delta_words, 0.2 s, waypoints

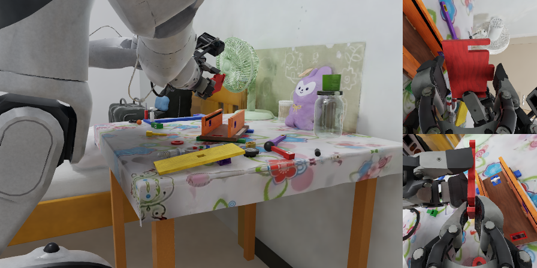R 14 55 912, 35 27 90, 79 44 -43, 8. L 35 41 950, 88 39 -28, 26 -88 -40, 64. Camera 207, 0 20 98, 100 0 0

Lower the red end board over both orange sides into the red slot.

R close 8 L tipaway 0 open 15
